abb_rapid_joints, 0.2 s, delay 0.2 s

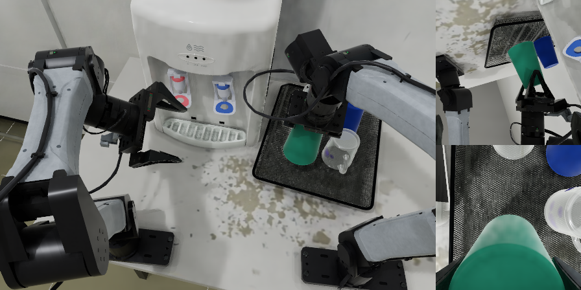R joints 31 74 60 -59 13 38, 251 -128 148, 36 -5 -93, -16 -99 -1, 62. L joints 16 56 51 -86 54 -67, 151 132 208, 20 -79 -59, 96 3 29, 98. Camera -223 15 719, 57 6 -82, 11 -99 0
T_ROB_R: MoveAbsJ [30.9,74.0,59.7,-58.9,13.4,38.2], vmax, fine, tool0;
T_ROB_R: g_MoveTo 62.2;
T_ROB_L: MoveAbsJ [16.0,56.4,51.1,-86.4,54.1,-66.9], vmax, fine, tool0;
T_ROB_L: g_MoveTo 97.6;

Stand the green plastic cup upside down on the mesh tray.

T_ROB_R: MoveAbsJ [31.1,74.6,53.0,-51.0,13.3,38.5], vmax, fine, tool0;
T_ROB_R: g_MoveTo 57.1;
T_ROB_L: g_MoveTo 98.2;
